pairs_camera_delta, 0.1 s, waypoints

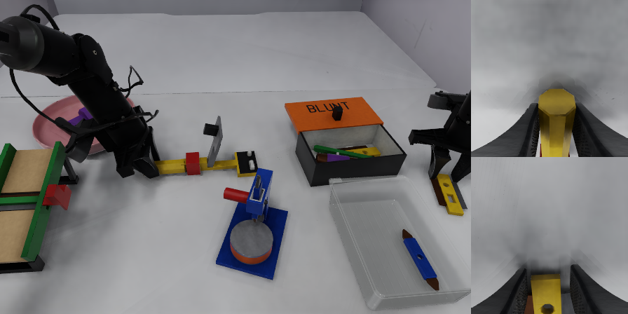R 383 29 587, 0 74 67, 98 15 -16, 32. L -154 16 588, 31 68 67, -11 -67 73, 25. Camera 427, 0 -74 -67

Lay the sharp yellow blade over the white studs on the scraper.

R: position x=-8 y=-1 z=-55 rotation rx=+5.6 ry=+0.6 rz=-1.1 grip=+1 | L: rotation rx=-0.2 ry=-0.1 rz=+0.2 grip=-25
